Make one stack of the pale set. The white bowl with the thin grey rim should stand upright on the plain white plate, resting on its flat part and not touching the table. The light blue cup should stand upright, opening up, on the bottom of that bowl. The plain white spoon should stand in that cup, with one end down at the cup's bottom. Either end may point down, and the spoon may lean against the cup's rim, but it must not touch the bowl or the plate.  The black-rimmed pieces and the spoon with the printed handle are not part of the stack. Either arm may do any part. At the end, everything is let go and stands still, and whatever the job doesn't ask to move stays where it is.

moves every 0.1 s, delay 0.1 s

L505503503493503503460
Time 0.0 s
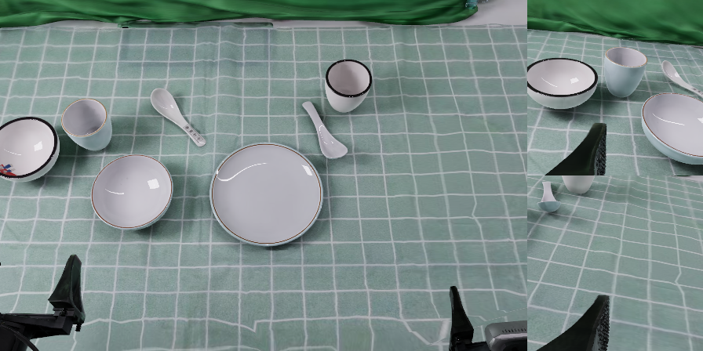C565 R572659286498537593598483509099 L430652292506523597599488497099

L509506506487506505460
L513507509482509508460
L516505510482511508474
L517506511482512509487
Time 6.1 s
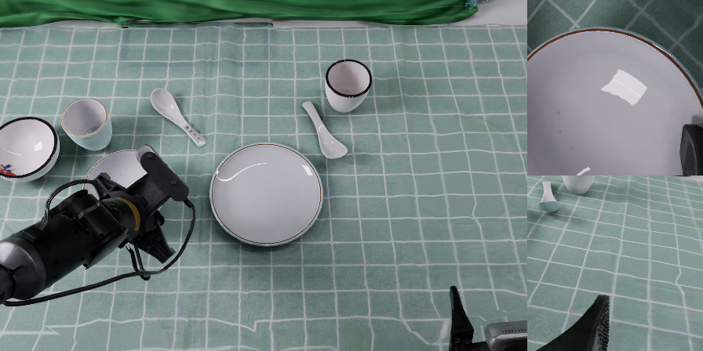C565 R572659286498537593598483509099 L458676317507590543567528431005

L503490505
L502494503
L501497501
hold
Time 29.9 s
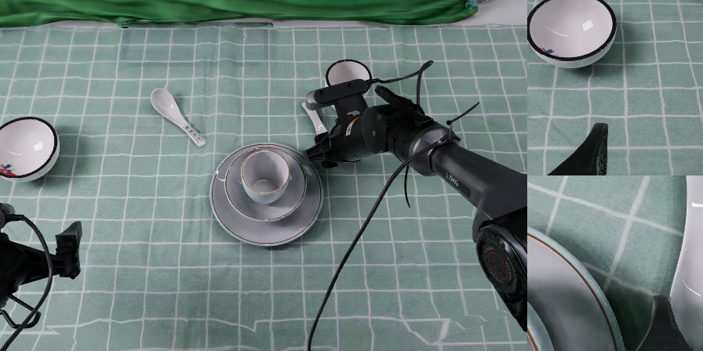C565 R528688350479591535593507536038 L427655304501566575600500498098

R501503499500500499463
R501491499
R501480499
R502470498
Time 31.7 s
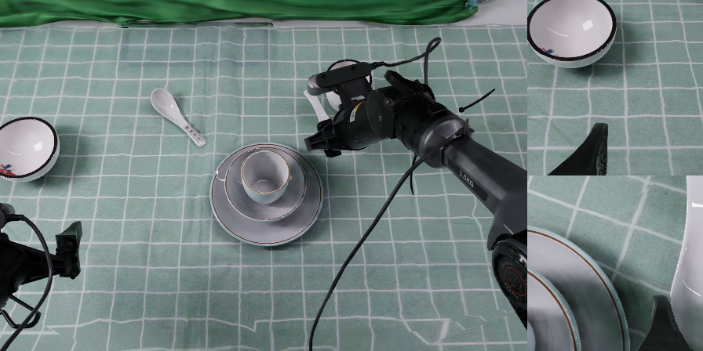C565 R528678350480592535593507536038 L427655304501566575600500498098

R486482487491517513490
R482480486489519515490
R481480485488519516490
R481480484488518516490
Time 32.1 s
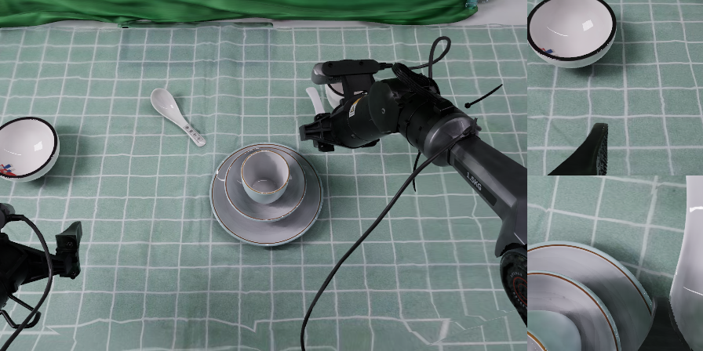C565 R524672347475592531596520518038 L427655304501566575600500498098

R481481483487518515490
R481480483487518515490
R481480483486518515490
R481480484485517515490
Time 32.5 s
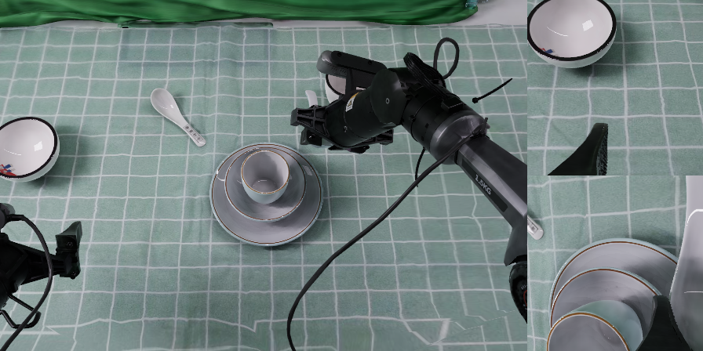C565 R519666342466591526593536494038 L427655304501566575600500498098

R480480484484517515490
R480479483484516514490
R480479482483516514490
R480479482483516514490
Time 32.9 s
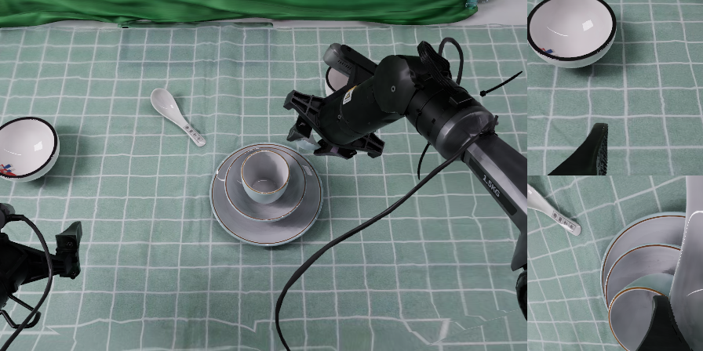C565 R514659338458588519583546470038 L427655304501566575600500498098

R480479482482515514490
R480478482482515513490
R480478482481514513490
R480477481480513513490
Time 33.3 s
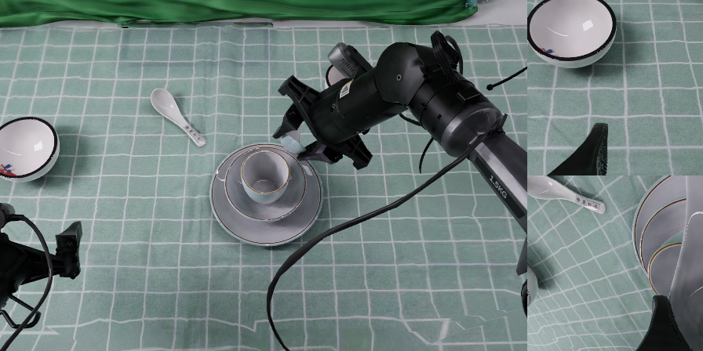C565 R508652334448585512569550448038 L427655304501566575600500498098

R479477481479512512490
R479477480478512512490
R479477480478511511490
R479479480477511511490
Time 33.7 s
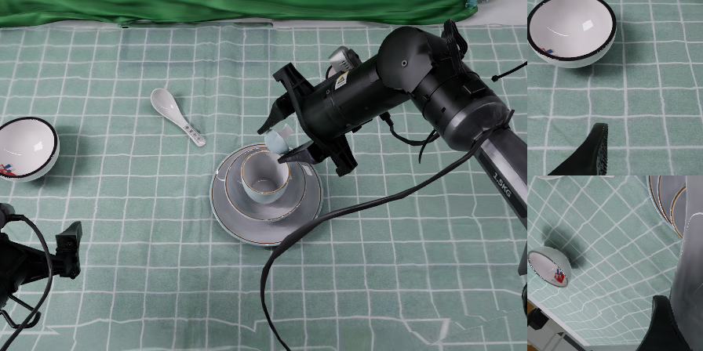C565 R502644329439579504554545429038 L427655304501566575600500498098

R481496482479508510490
R483514484481506508490
R489530489487503505490
R493539493491502503490
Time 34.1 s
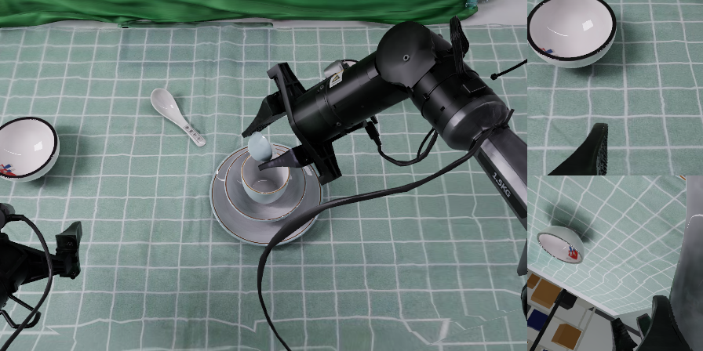C565 R497641324432573496543535417038 L427655304501566575600500498098

R496539498496501501490
R497533500
R497523501
R497520500
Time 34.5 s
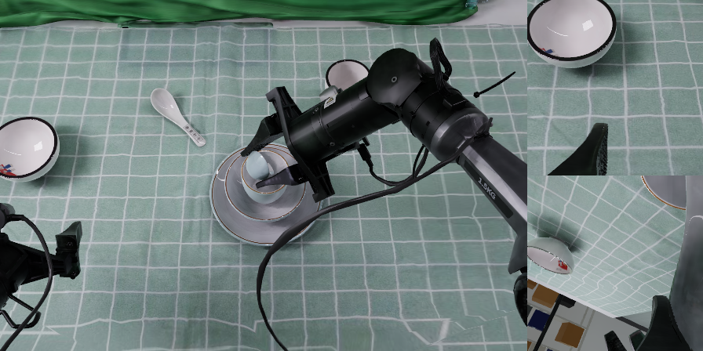C565 R497651323431572494542532415038 L427655304501566575600500498098

R497519499
R497520498
R498520498
R498519498
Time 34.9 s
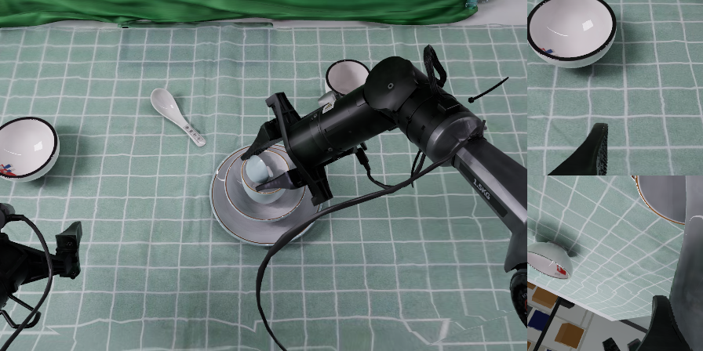C565 R497654324431572494542533415038 L427655304501566575600500498098

R498519498
R498519498
R498516498
R498513498
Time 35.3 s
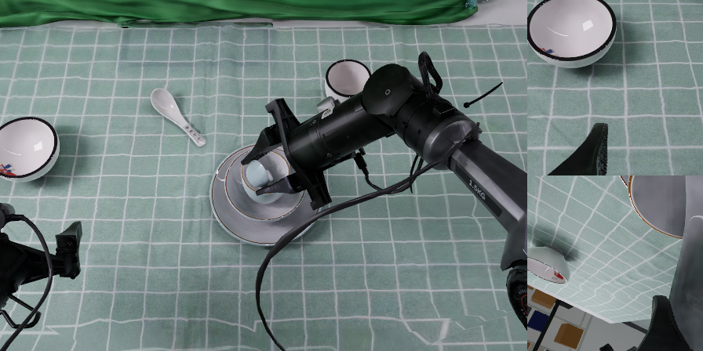C565 R497657324431572494542533415038 L427655304501566575600500498098

R498511498
R498510498
R498508498
R499505499
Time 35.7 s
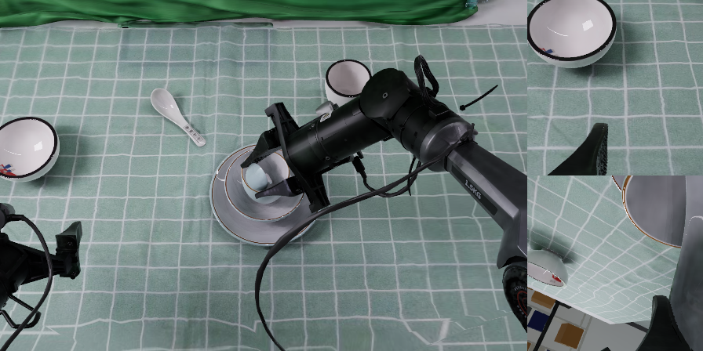C565 R496659323431572493541532415038 L427655304501566575600500498098

R499502499
hold
hold
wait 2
R501500500500500500540
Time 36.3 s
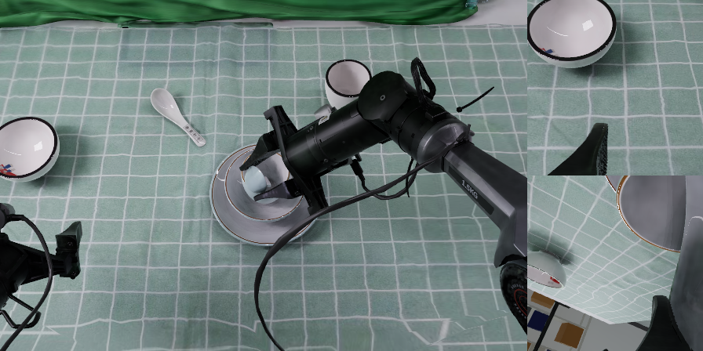C565 R496660323431572493541531414038 L427655304501566575600500498098

R501500500500500500540
R500500500500500500534
R501500501500500500514
hold
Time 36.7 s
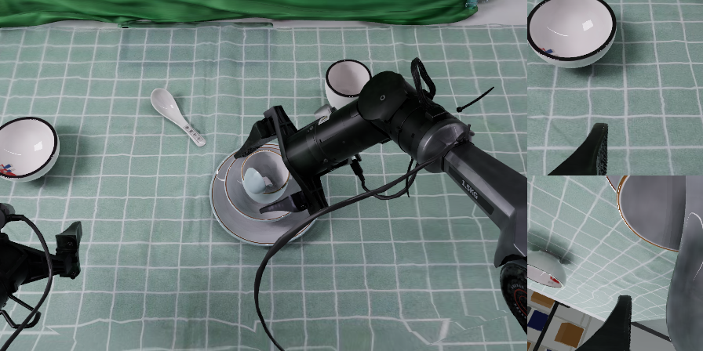C565 R496660323431572493541531414076 L427655304501566575600500498098

hold
hold
hold
R507491501500501500522
R514481502500501500522
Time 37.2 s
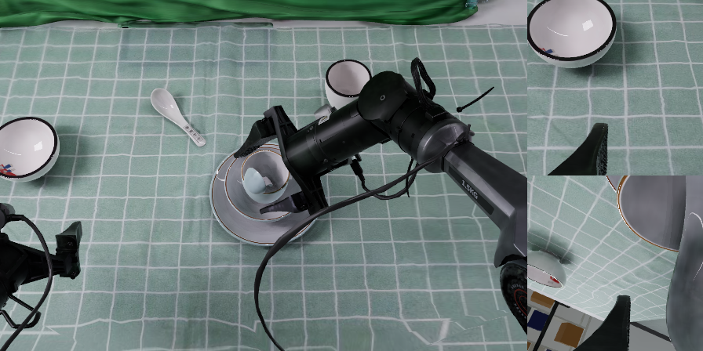C565 R496660323431572493541531415077 L427655304501566575600500498098

R521470503503502501512
R525461503506503502500
R527452503511506504500
R528448502514508505500
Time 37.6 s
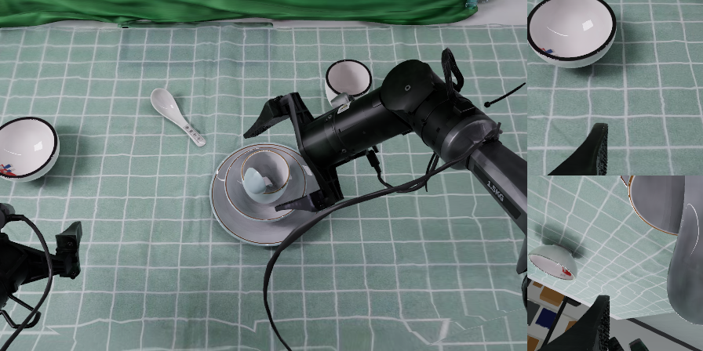C565 R501652324429570498538535414098 L427655304501566575600500498098

R529448502515510505500
R527447504516511505500
R519463504512508504500
R510480502507504502500
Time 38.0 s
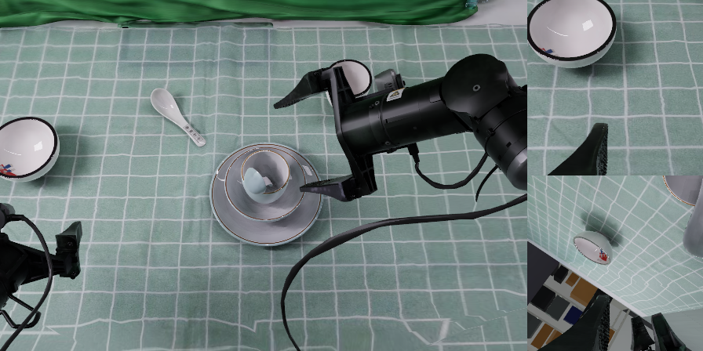C565 R510636325426566515528550418098 L427655304501566575600500498098

R504493501502502501500
R503497500
R503496500
R503496500
R502496501
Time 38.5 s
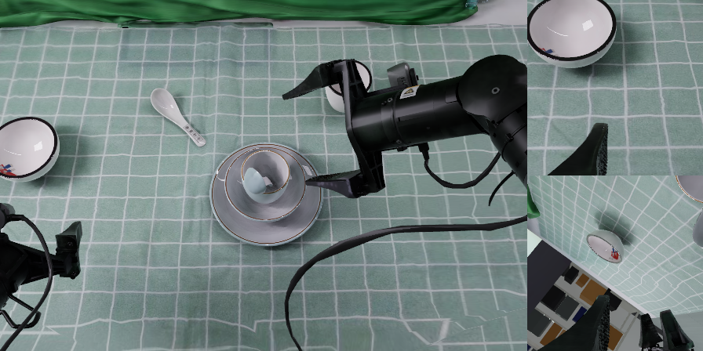C565 R511633325426565518526553419098 L427655304501566575600500498098

R501497500
hold
hold
hold
